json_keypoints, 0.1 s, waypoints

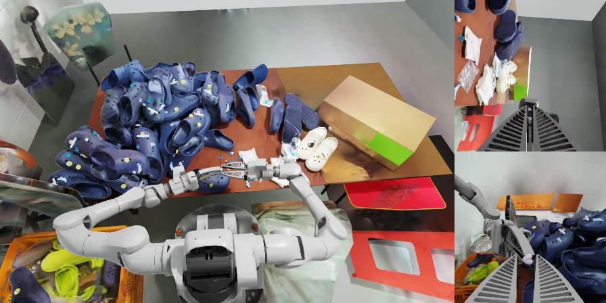R 434 -59 252, 11 99 -1, 99 -11 4, 26. L 435 -31 255, 35 -94 -4, 9 -1 100, 5. Camera -146 -40 1298, 55 -4 -84, -7 -100 -1
{"right": {"points": [420.0, -178.6, 253.5, 410.8, -56.7, 251.5, 456.6, -62.0, 253.5]}, "left": {"points": [392.5, 81.2, 259.2, 435.6, -31.2, 267.4, 433.4, -31.0, 242.2]}}

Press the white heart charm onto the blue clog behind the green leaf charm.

{"right": {"points": [421.5, -179.3, 255.4, 424.8, -58.9, 253.8, 444.7, -61.1, 254.5]}, "left": {"points": [391.9, 80.9, 260.4, 435.0, -31.5, 264.8, 433.3, -31.1, 244.9]}}
